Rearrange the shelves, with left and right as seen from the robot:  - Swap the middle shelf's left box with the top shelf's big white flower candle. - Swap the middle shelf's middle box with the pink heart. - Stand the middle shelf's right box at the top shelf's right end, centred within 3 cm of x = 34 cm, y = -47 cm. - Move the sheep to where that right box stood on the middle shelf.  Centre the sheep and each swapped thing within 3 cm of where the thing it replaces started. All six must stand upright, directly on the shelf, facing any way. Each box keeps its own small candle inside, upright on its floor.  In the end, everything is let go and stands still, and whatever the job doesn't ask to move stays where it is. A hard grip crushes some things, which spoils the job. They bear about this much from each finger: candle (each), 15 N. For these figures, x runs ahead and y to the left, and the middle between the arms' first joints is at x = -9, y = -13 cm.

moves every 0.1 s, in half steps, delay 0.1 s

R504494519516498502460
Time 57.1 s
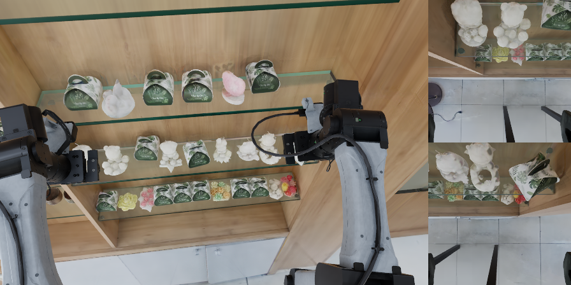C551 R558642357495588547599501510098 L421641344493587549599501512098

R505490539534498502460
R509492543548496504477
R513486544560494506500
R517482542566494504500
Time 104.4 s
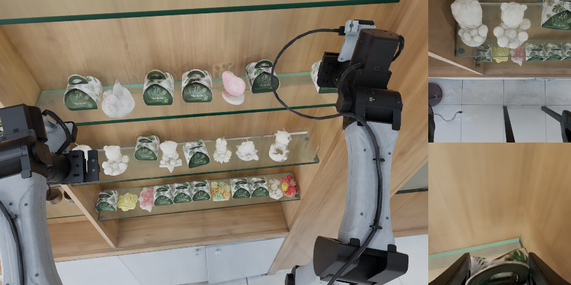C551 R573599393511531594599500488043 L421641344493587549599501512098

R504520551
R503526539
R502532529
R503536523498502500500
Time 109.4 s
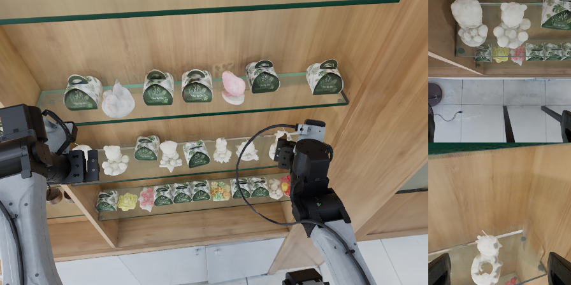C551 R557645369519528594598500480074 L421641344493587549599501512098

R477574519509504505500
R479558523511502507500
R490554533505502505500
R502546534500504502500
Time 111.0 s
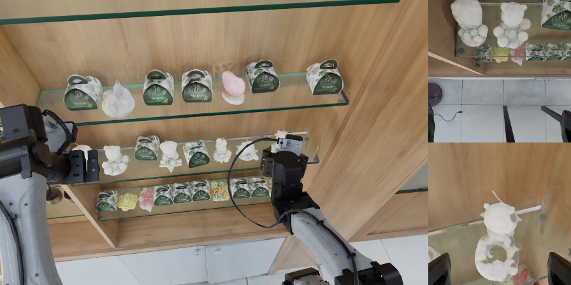C551 R553668379521531593598500478074 L421641344493587549599501512098

R502520502
R502522502494498499500
R502522500494498499500
R502524500494498497500
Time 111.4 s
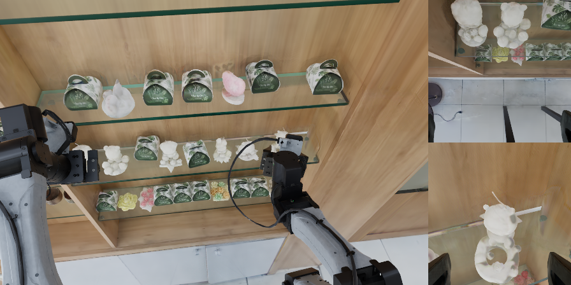C551 R553668379520531593598501478074 L421641344493587549599501512098

R500522500494498497500
R500516500
R500504502
hold
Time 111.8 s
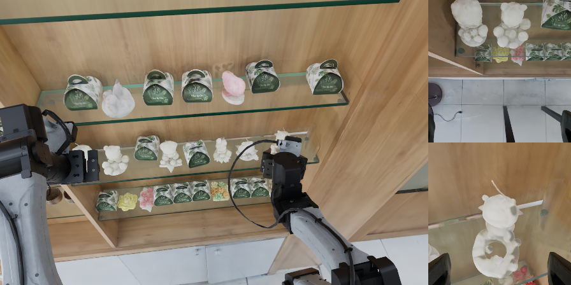C551 R554671379520533592598499479074 L421641344493587549599501512098

hold
hold
R502494518504500502500
R503490539506498503500
R507496555506498503500
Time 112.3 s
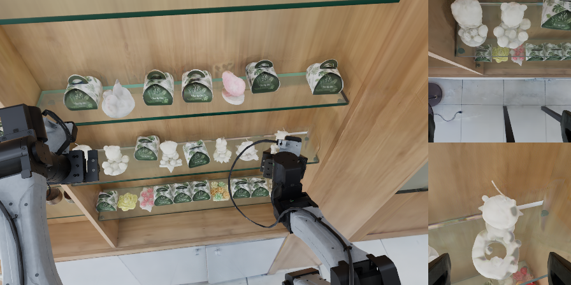C551 R554673380520534592598499479074 L421641344493587549599501512098

R508490566508498501500
R505482567512498502500
R505480567512498502500
R506480563512498502500
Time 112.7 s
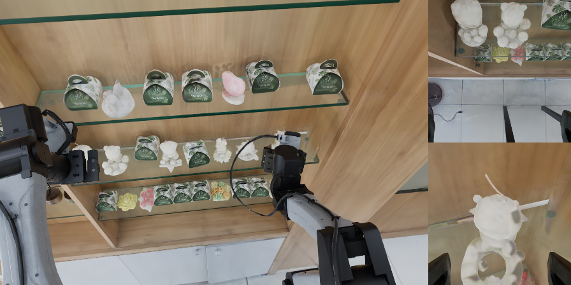C551 R556677388520536591598498479074 L421641344493587549599501512098

R507480557510500501500
R503478543510500501500
R501480536508498501500
R502482534508498501500
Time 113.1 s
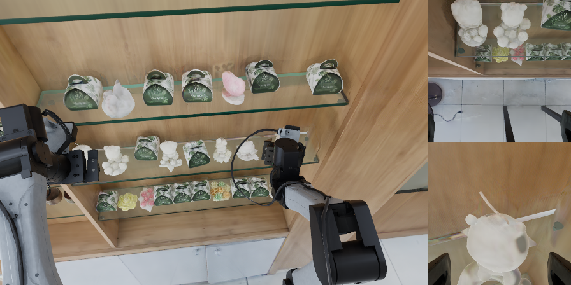C551 R558679395521535591598499478074 L421641344493587549599501512098

R504484535506500501500
R502486531506500501500
R502484529506500501487
R503486527506500501487
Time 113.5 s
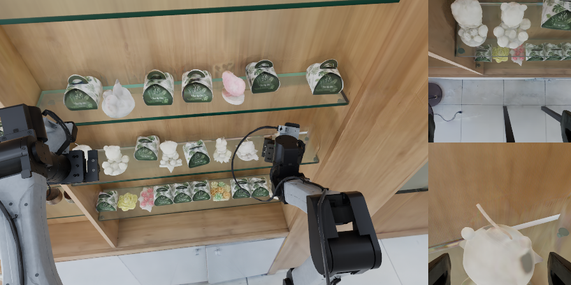C551 R558680398521535591598499478071 L421641344493587549599501512098

R505486527504500501493
R503486525
R501484520
R500484516
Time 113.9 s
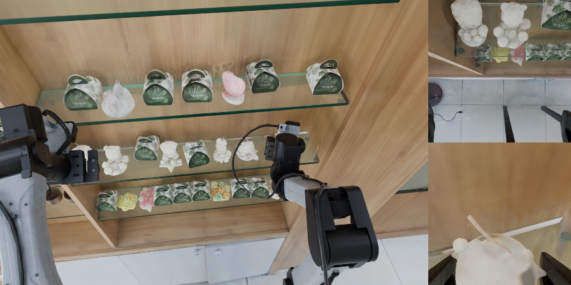C551 R559680400521535591598499478062 L421641344493587549599501512098

R498482512
R498482512
R498482512
R498482512
R499484510
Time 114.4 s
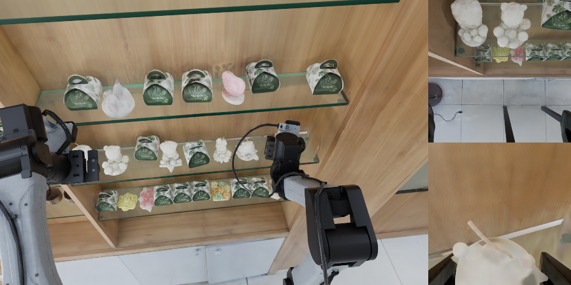C551 R559679401521534592598499478062 L421641344493587549599501512098

R499492506
hold
hold
hold
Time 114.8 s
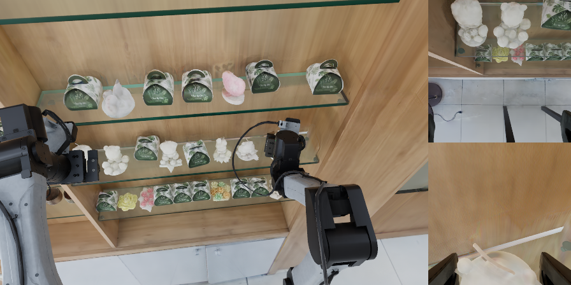C551 R559678402521533592598499478062 L421641344493587549599501512098

hold
hold
R500498500500500500487
R500498500500500500487
R500500500500500500493
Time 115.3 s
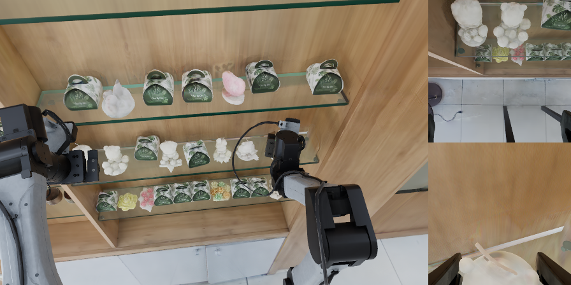C551 R559678402520533592598499478051 L421641344493587549599501512098

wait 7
R500494498
R501488496
R501482494
R501474494
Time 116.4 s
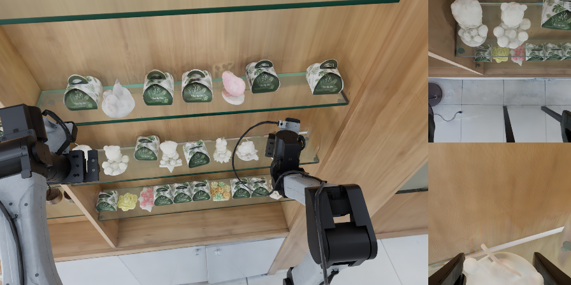C551 R559678402520534592598499478051 L421641344493587549599501512098

R501466492
R501458492
R501460494
R501468494
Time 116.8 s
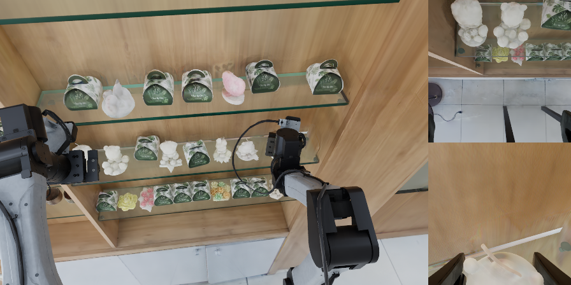C551 R559676402520535592598499479051 L421641344493587549599501512098

R501480494
R501482494
R501480494
R501480494
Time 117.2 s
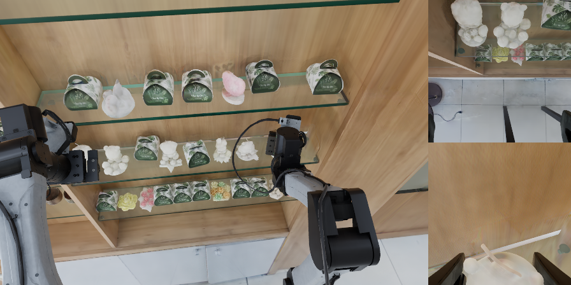C551 R559676402520535591598499479051 L421641344493587549599501512098

R501480496
R500486498
R500496498
hold
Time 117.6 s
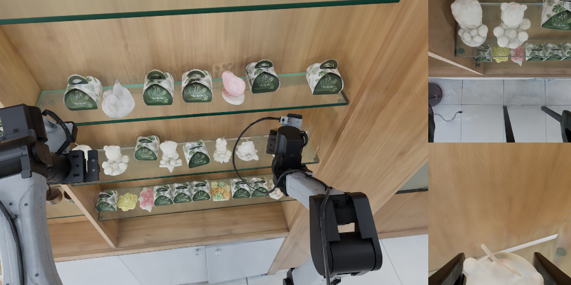C551 R559673401520533592598499478051 L421641344493587549599501512098

hold
R508494499500494502500
R519490496499486504500
R543488497504480502500
R550490500504478501500
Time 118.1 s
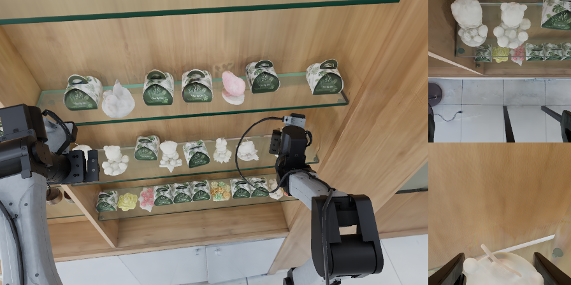C551 R564672401518534593598501481051 L421641344493587549599501512098

R542498503504478499500
R522508505504482499500
R509516505504486497500
R505524507504490497500
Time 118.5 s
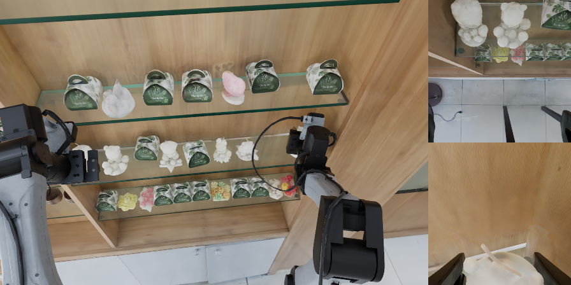C551 R572670401513532594599502486051 L421641344493587549599501512098

R503530504501494496500
R502544500
R498546498494498499500
R499550496494498501500
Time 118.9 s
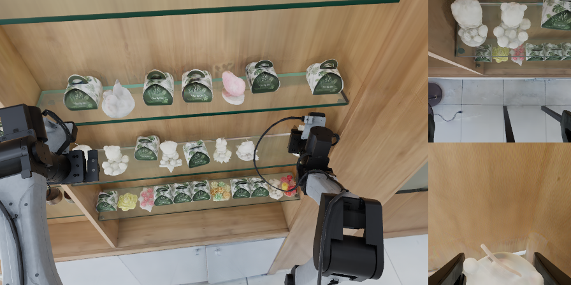C551 R573670401512529595599500487051 L421641344493587549599501512098

R499552496492500501500
R499552496492500501500
R501548496492500501500
R501542496494500501500
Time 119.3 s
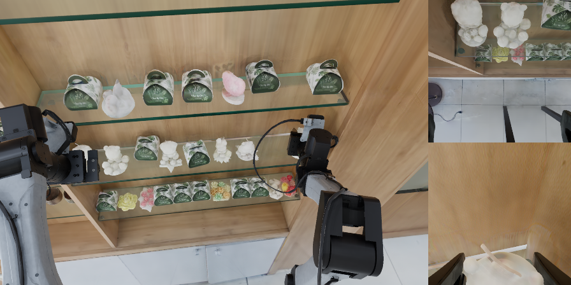C551 R573673401512531594599500488051 L421641344493587549599501512098

R501538496
R501536496
R501536496
R499536496494500499500
